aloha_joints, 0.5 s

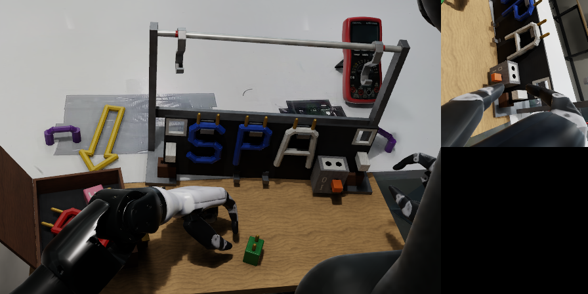R joints 3 -18 0 -34 -46 5 5, 375 -191 151, 70 58 -43, 62 -19 76, 24, tips -6 89 168, -6 138 177, -16 96 119, -34 97 119, -51 98 109. L joints -34 32 -35 -13 21 17 -39, 368 42 30, -28 -56 -78, 88 -48 2, 22, tips -14 95 169, -15 144 176, 1 103 122, 22 107 121, 38 110 118. Camera -115 202 719, 70 -17 -70, -14 -98 10
[-0.589, 0.557, -0.606, -0.226, 0.359, 0.291, -0.689, 0.23, -0.014, 0.095, 0.169, -0.015, 0.144, 0.176, 0.001, 0.103, 0.122, 0.022, 0.107, 0.121, 0.038, 0.110, 0.118, 0.051, -0.310, -0.004, -0.602, -0.811, 0.083, 0.089, 0.26, -0.006, 0.089, 0.168, -0.006, 0.138, 0.177, -0.016, 0.096, 0.119, -0.034, 0.097, 0.119, -0.051, 0.098, 0.109]

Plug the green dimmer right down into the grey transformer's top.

[-0.521, 0.500, -0.522, -0.197, 0.329, 0.285, -0.692, 0.30, -0.014, 0.096, 0.169, -0.015, 0.143, 0.176, 0.001, 0.103, 0.122, 0.022, 0.107, 0.121, 0.038, 0.110, 0.118, 0.051, -0.310, -0.004, -0.602, -0.811, 0.083, 0.089, 0.30, -0.006, 0.090, 0.168, -0.006, 0.137, 0.177, -0.016, 0.096, 0.119, -0.034, 0.097, 0.119, -0.051, 0.098, 0.109]
